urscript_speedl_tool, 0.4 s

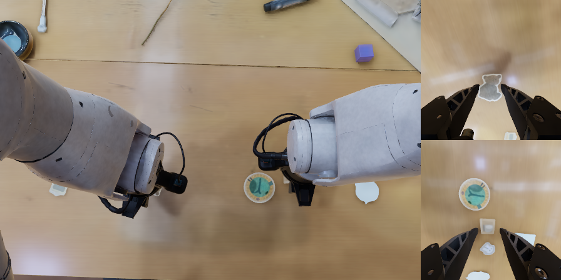R 168 822 125, 0 100 0, 1 0 100, 44. L -124 814 107, 0 100 -2, -28 -2 -96, 43. Camera 858, 0 97 23, 100 0 0

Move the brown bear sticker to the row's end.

speedl(in_tool([0.000, 0.000, 0.000, 0.00, 0.00, 0.00]), a=5) # right
rq_move(117) # right
speedl(in_tool([-0.109, 0.007, 0.007, 0.00, 0.02, -0.39]), a=5) # left
rq_move(155) # left
